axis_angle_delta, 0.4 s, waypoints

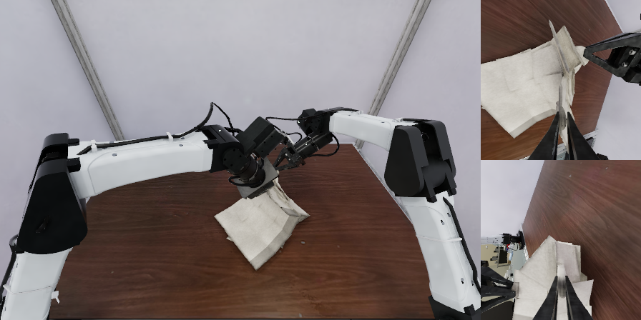R 424 -111 128, -16 78 -60, 55 -43 -71, 10. L 308 -66 158, 37 -43 -82, 25 -81 53, 11. Camera -79 6 575, 77 0 -63, 0 -100 0

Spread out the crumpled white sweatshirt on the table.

right position: 0.2 -0.9 2.3; rotation: -0.97 -0.19 -0.17 6.1; gripper: 0.0
left position: 0.1 0.0 0.2; rotation: 0.49 0.71 0.51 4.9; gripper: 0.0
